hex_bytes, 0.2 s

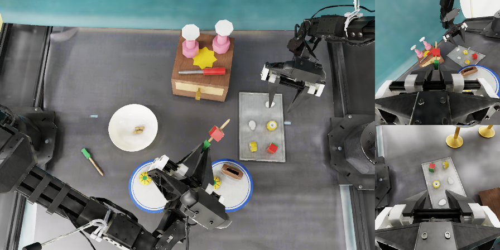R 244 725 274, -22 70 -67, -95 -1 31, 44. L 30 587 125, 41 26 87, 75 45 -49, 10. Camera 787, -1 96 29, 100 1 0

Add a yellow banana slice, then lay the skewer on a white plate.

7F37FA81D800800800452800800800800800800FFF
